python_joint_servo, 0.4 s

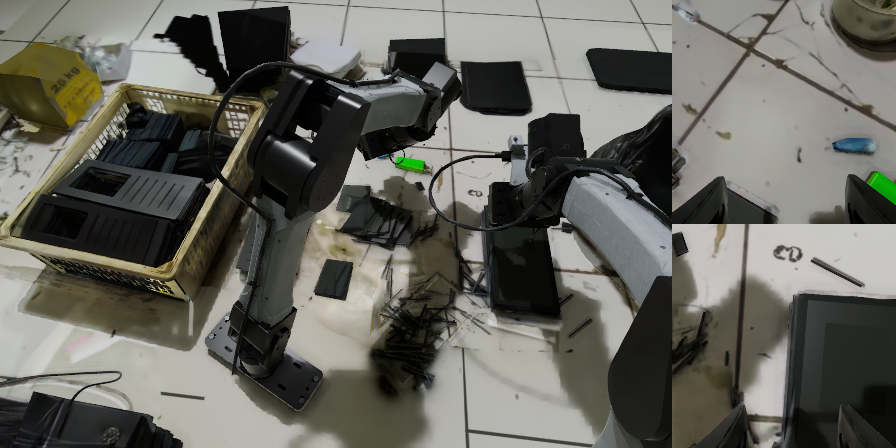R joints 30 109 87 -38 0 0, 410 7 121, 41 24 -88, 51 -86 0, 46. L joints -5 113 85 -43 -38 -58, 444 292 113, 32 59 -75, 86 -50 -3, 58. Camera -122 6 717, 48 32 -82, 55 -84 0
right.servo_j([0.522, 1.910, 1.510, -0.671, -0.004, -0.007])
right.gripper.move(0.046)
left.servo_j([-0.095, 1.970, 1.490, -0.753, -0.660, -1.009])
left.gripper.move(0.058)

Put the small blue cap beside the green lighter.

left.servo_j([-0.092, 1.960, 1.485, -0.748, -0.643, -1.012])
